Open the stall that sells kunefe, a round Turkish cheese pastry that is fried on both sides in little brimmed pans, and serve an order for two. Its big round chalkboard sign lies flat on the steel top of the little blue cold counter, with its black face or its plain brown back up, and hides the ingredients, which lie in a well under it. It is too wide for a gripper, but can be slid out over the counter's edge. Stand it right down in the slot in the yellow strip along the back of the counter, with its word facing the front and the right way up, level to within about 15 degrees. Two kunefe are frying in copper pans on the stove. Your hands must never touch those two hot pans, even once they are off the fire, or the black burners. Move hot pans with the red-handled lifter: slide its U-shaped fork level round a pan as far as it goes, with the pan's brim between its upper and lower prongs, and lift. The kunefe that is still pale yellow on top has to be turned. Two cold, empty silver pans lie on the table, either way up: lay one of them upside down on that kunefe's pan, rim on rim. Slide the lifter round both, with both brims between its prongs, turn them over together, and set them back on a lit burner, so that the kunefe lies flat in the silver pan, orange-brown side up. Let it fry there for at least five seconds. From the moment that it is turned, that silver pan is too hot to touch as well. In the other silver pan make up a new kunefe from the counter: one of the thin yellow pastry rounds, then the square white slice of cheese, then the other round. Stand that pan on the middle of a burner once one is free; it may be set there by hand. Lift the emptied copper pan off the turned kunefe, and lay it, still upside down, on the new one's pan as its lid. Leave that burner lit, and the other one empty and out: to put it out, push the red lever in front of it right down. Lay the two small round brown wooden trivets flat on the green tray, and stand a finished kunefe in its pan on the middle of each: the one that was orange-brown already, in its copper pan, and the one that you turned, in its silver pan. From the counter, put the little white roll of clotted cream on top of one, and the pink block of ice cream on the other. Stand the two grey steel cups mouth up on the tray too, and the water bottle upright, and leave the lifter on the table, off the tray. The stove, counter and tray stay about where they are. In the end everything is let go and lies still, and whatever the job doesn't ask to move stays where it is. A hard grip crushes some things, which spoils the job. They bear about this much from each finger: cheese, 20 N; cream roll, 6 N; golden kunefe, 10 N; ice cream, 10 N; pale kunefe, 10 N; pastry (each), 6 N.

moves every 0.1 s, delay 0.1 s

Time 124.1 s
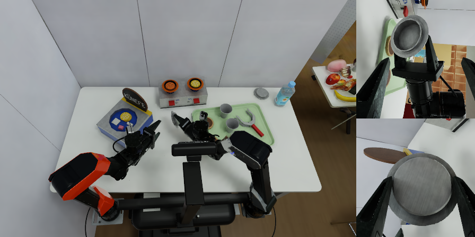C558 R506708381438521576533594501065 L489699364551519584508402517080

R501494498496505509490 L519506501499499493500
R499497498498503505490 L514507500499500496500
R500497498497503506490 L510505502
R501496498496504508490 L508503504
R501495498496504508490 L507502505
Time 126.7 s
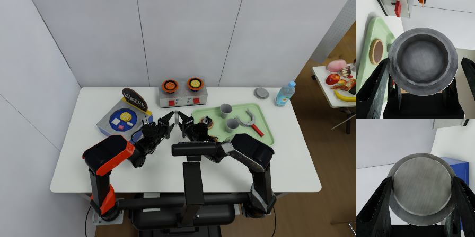C558 R507703380446516583502598482065 L504703379555515582500402518080

L504503505
L503502504
L502502502500501501464
L501501500500501501464
L501502499500501500470
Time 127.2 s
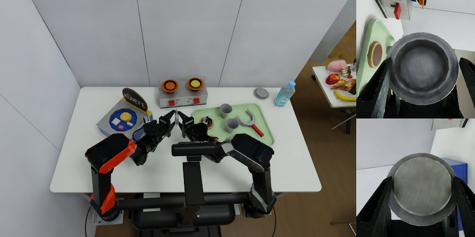C558 R508704380447517583502598482065 L504704381555515582500402518075

L501502499500501500470
L501502499500501501470
L501502499
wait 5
L500501500500500500514
L500500500500500500507
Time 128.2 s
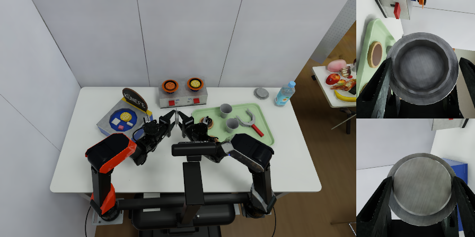C558 R508704380447516583502598482065 L504704381555514582500401517076

hold
hold
hold
hold
hold
hold
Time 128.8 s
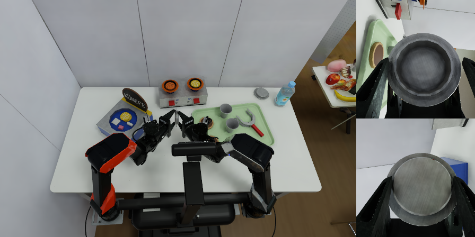C558 R508704380446516583502598482065 L504704381555515582501401517082

hold
L494498492
L489497485
L486495481
R503500502 L487495482
R502500502 L488494486
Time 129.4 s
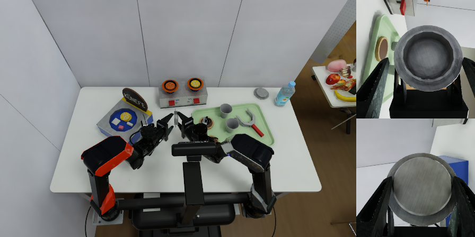C558 R507704379446516582502598482065 L501705375556517581502402519082

R502501501 L490494489
R501501501 L491494491
L493495493
L493495494
L493496494
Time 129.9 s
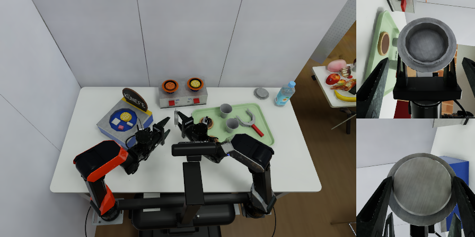C558 R507703380446516583502598482065 L498704370556517581502402519082

L494496494
L495496495
L496496497
L497497499
L498498500
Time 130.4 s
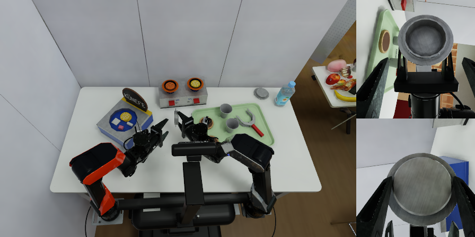C558 R507704380446516583502598482065 L496703368556516581502402518082

L498498501
L499498501
L499498501
L499498501
hold
hold
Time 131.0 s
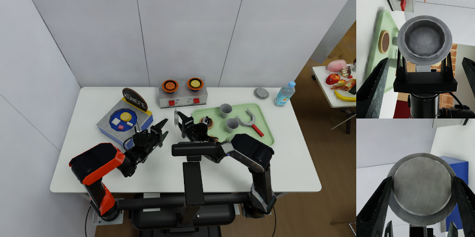C558 R507704380446516583502598482065 L496703368556516582502402518082

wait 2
L506502510500499501500
L512503518500498502500
L514505520499498503500
L509507512499499503500
L507505511
L506504511
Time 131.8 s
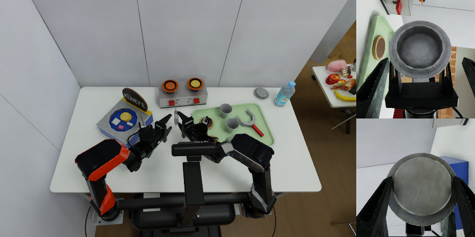C558 R507704380446516583502598482065 L501702374554515583502402517082

L507504512499499501500
L506506510
L504505506
L503505506
L503504507
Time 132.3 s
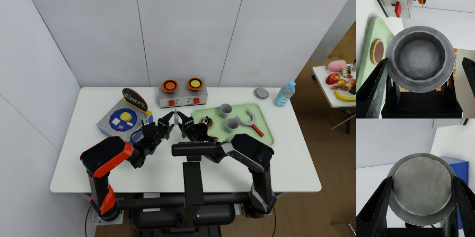C558 R507704380446516583502598482065 L503702378553516583502402517082

L504504507
L503505506
L502505505
L501504504500500501462
L500503503500499501462
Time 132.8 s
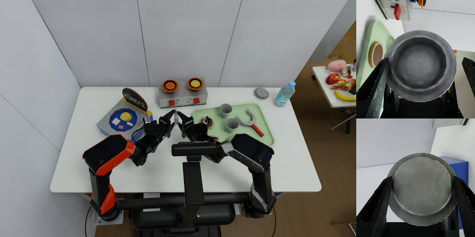C558 R507703380446516583502598482065 L504703380553516583502402518075

L500503502500500501470
L501503501499500501470
L500503501499500501470
L501502501
hold
hold
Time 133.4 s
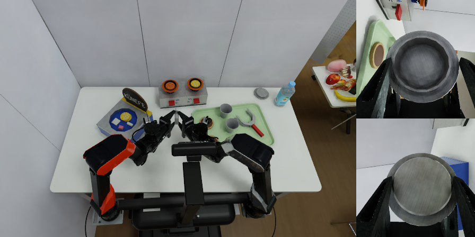C558 R508704380446516583502598482065 L504703380553516583502402518075

hold
hold
L499501500500500501514
L499501500500500501507
hold
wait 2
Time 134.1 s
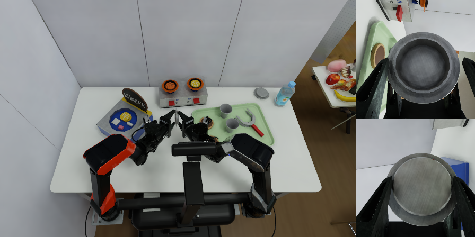C558 R508704380446516583502598482065 L504703380552517584503402518082

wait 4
L495498492
L490497484
L487494480
L489492481
L491491484
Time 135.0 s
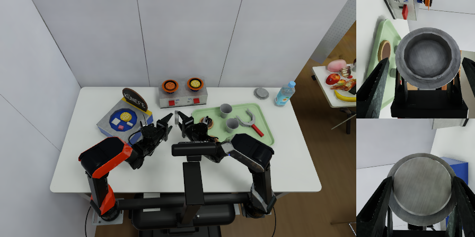C558 R507704380446516583502598482065 L500704375552519583505402519082

L493493487
L494494489
L495495491
L496495492
L496495492
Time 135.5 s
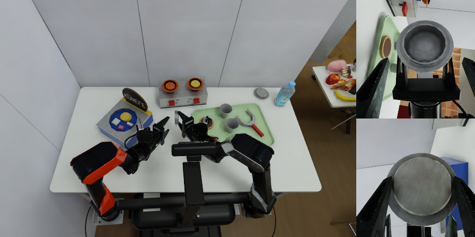C558 R507704380446516583502598482065 L497703370552519583505402519082

L496495492
L497496493
L498497495
L500497497
L500497499
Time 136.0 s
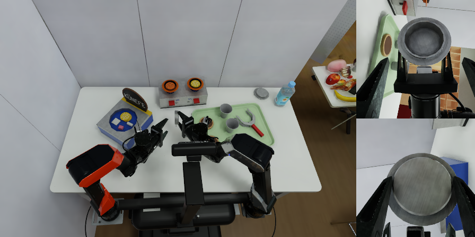C558 R507704380446516583502598482065 L496702368552519583505402519082

L500497499
L501498499
L501498499
L501498499
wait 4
L507502510
L513504519
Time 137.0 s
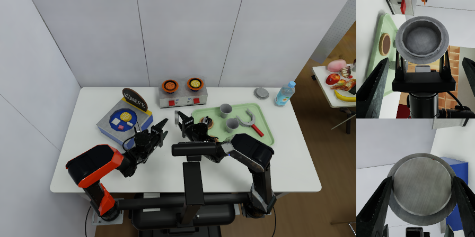C558 R507704380446516583502598482065 L497701368552517583504402518082

L515507522
L508508515
L506506512
L506505512
L507505512
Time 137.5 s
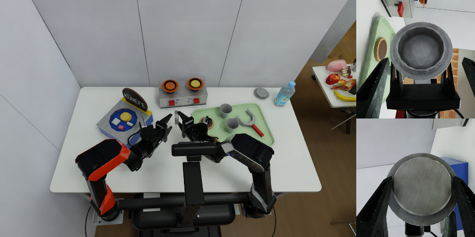C558 R507704380446516583502598482065 L501702375552516584503402517082

L506506511
L504505508
L503504507
L503504507
L504504508
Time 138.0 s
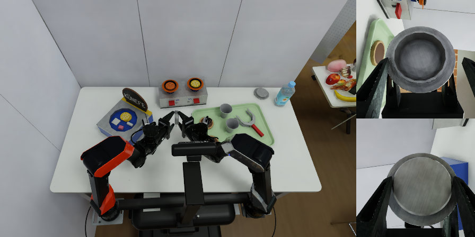C558 R507704380446516583502598482065 L504702378552516584503402517082

L503505507
L502505506
L501505505499500500462
L500504503500500500462
L500503502500500500470
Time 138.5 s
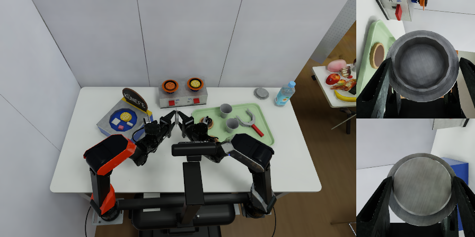C558 R508704380447516583502598482065 L505703380552516584503402517075

L500504502499500501470
L500503502499500501470
L499503502
L499502502
L499502501
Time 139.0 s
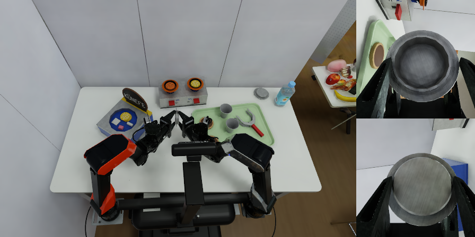C558 R508704380447516583502598482065 L505703380553516583503402517075

L499501501
hold
hold
L499501501500500500514
L500501501500500500507
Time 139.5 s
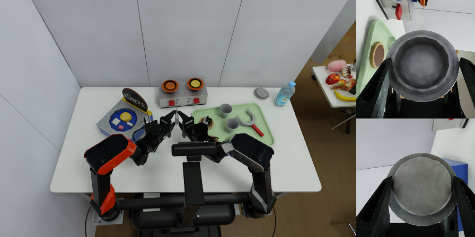C558 R508704380447516583502598482065 L505703380553516583503402518076

hold
R502500502 L502499498
R502500501 L501498498
R502500501 L501498499
L501498499
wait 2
L495498491
L490497484
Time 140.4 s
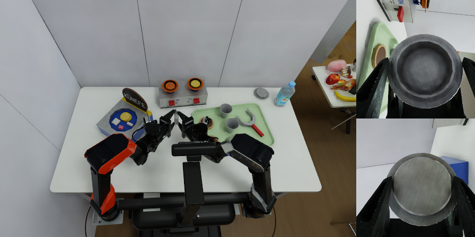C558 R507704380446516583502598482065 L504704380552517583503402518082

L487495480
L487494482
L489493485
L491494487
L493495490
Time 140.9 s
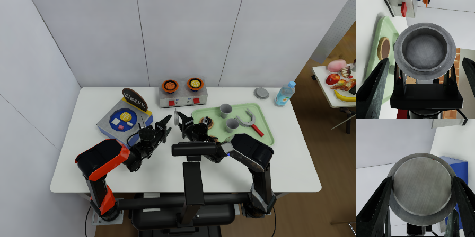C558 R507704380446516583502598482065 L499703372553518583504402519082

L494496492
L495497493
L495497493
L495497493
L495497494
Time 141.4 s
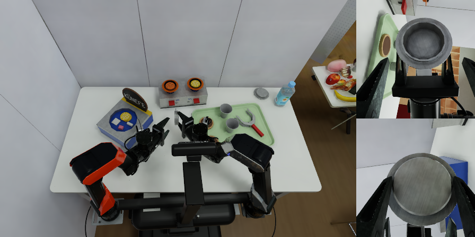C558 R507704380446516583502598482065 L497702369553518583504402518082

L497498496
L498498498
L499498500
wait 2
L505501510500499498494
L510502517500498496494
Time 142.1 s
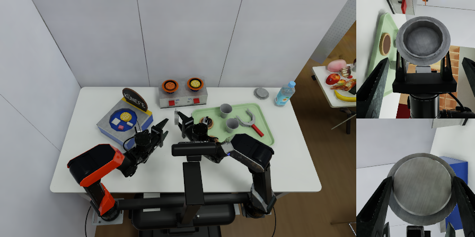C558 R507704380446516583502598482065 L497701368553517583503402518080

L512506520500498497500
L507508514
L505506512
L505504512
L505504512500500499500
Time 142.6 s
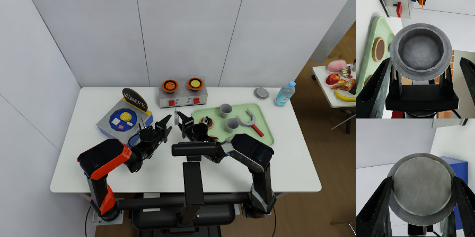C558 R507704380446516583502598482065 L501702375552514584499401517077

L505505510
L503504507
L503503507
L503503508
L503504508
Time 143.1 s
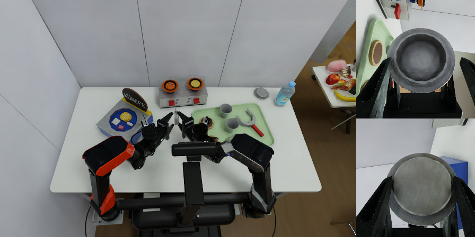C558 R507704380446516583502598482065 L503703378552513584498401517077

L502504506
L501503505
L501502504499499500467
L500502503499499500467
L500501502500500500480
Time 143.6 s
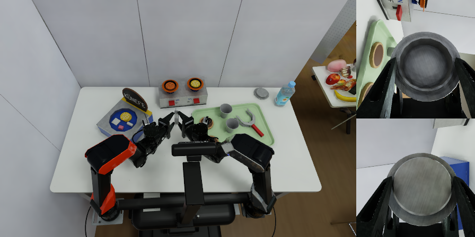C558 R507703380446516583501598482065 L503704379552515584499402518065

L500500502500500500480
L500500502500500500480
hold
hold
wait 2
R500500500500500500522
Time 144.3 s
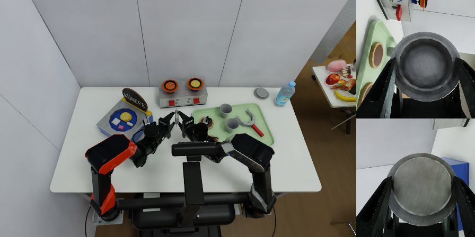C558 R508703380447516583501598482065 L504704380552515584499402518065

R500500500500500500522
R500500500500500500518
hold
hold
hold
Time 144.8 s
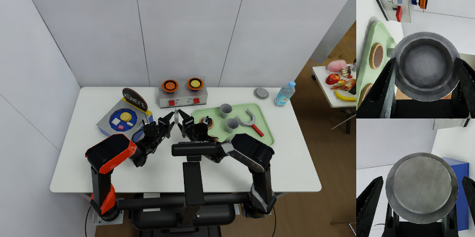C558 R508703380447516583501598482086 L503704380552515584499402518065

hold
R507498488
R515496475
R513494476
R518492480500499497500
R524492480500499494500
R533491485500498488500 L500504500503503507490
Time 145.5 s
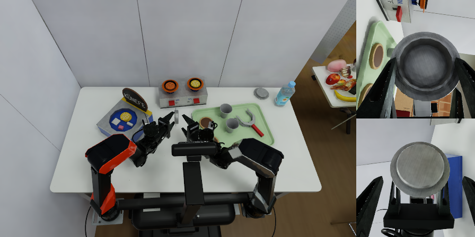C558 R515702371447519582507598482086 L503704380552515584499402518065

R537488492501498485500 L500508501506506514490
R541487499501499483500 L499510501507506516490
R541487499501498483500 L497511503507506516490
R526490500501499490500 L499508501504504510490
R526488501501500491500 L498508502504504510490
